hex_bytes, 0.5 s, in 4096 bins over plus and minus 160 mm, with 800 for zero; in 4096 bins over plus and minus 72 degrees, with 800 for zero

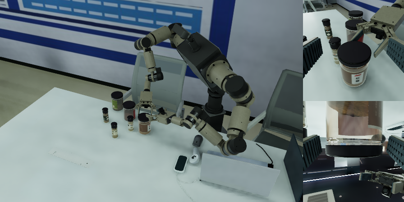R -44 1170 1547, -6 34 -94, 100 0 -6, 75. L 1 1083 1456, -61 29 73, 77 0 64, 75. Camera 1276, 0 56 83, 100 0 0

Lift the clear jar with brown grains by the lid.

7C37FB8A0800800802003800800800800800800006
